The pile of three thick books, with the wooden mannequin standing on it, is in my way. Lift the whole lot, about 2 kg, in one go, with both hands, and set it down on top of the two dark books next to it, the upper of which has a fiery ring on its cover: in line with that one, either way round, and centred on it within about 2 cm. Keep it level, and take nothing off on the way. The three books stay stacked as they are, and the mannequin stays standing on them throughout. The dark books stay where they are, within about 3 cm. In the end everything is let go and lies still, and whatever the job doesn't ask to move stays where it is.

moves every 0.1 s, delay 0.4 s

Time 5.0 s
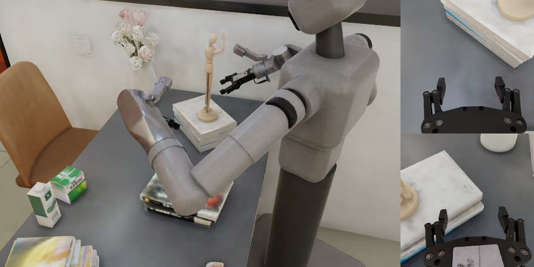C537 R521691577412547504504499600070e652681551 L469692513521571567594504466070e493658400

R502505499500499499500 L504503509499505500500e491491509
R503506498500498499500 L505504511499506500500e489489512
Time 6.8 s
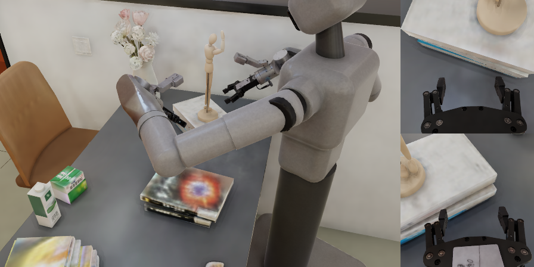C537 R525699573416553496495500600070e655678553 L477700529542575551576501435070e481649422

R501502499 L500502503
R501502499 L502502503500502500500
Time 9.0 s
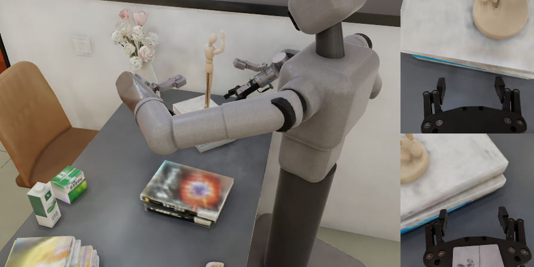C537 R526705571419558492490500599070e656676555 L479705533549576543566501425070e478641433

R499514501501498496500 L501515501500504500500
R499514501501497496500 L502516500500504499500
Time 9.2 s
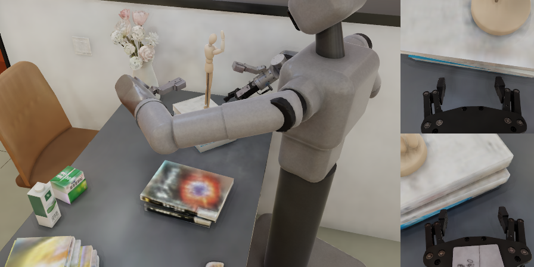C537 R526708570420560491488500599070e655675556 L479707533551575542563500423070e478642435

R499513501500498496500 L502515499500504499500
R497511502500498497500 L503514500500504499500e502499514
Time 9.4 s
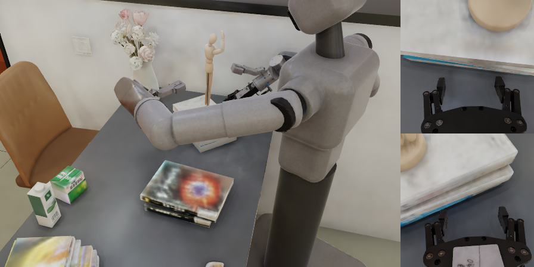C537 R526710570422562489487500599070e654675557 L479710533552575540561500421070e478641437

R496511500500497497500 L504513501499504499500e502497515
R496510500501498497500 L501512501499504500500
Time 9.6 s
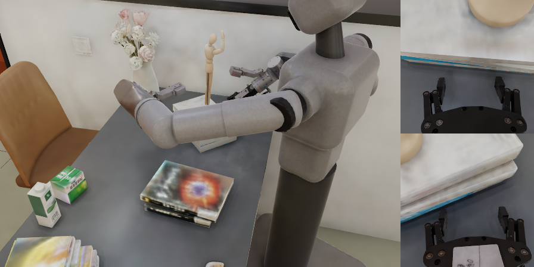C537 R526713570424564488485500599070e653675558 L479713534553575539559501419070e479642440

R496508500501498497500 L502509501500504500500
R496508499500498497500 L503510501500503499500
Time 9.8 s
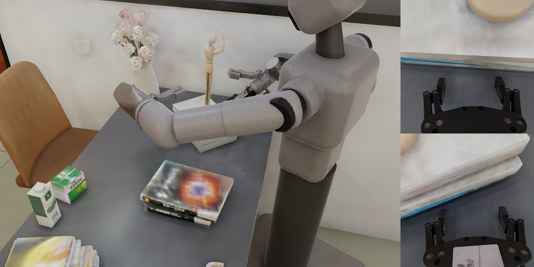C537 R526716570426566487483500599070e652675559 L479715534555574538556501417070e479643442

R497505500 L503507500
R496502499 L505505501499501500500e500494507
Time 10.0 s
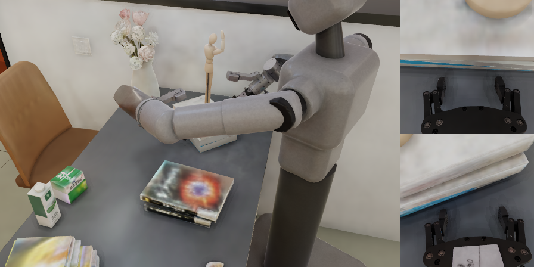C537 R525718570428568486481500598070e650675561 L480718534556574536554500416070e479643445

R494501498 L506503502e499492506
R494501497 L506502502
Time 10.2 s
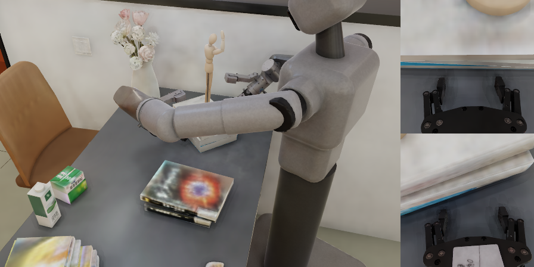C537 R525720570430570485480500598070e649675562 L480719534557574535552501414070e480643447

R494501498 L506501503
R495501499500500499500 L506501503
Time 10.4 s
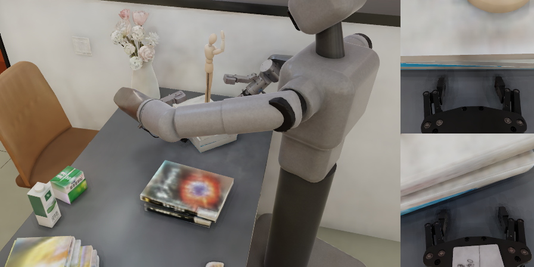C537 R524721570430570485479500598070e648676562 L481721535558574535551500414070e480644448

R496501500 L505501502
R497499499 L505501501500501499500
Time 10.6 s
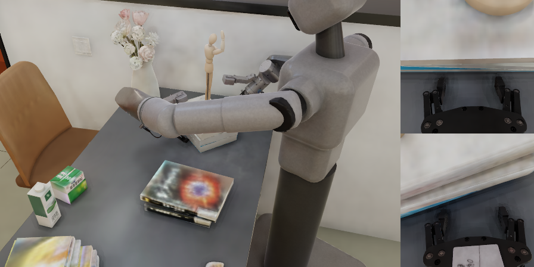C537 R523721569430570485479500598070e647676562 L481721535558574534551500414070e480642449

R498499498 L505500501e500493506
R497498498500499501500 L505500501500501499500e500492506
